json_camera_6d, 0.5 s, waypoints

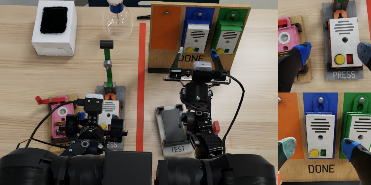R 149 -109 963, 6 -93 35, 100 6 -2, 71. L -109 64 991, 3 -35 94, 100 8 0, 72. Camera 1012, 0 -42 -91
{"right": {"position": [0.149, -0.109, 0.963], "rotation": [0.003, -0.354, -0.935, 0.998, 0.058, -0.019], "gripper": 0.071}, "left": {"position": [-0.109, 0.064, 0.991], "rotation": [0.077, -0.935, -0.346, 0.997, 0.083, -0.003], "gripper": 0.072}}

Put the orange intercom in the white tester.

{"right": {"position": [0.150, -0.109, 0.960], "rotation": [-0.001, -0.347, -0.938, 0.998, 0.062, -0.024], "gripper": 0.071}, "left": {"position": [-0.083, 0.079, 1.000], "rotation": [-0.005, -0.939, -0.343, 1.000, -0.002, -0.010], "gripper": 0.073}}
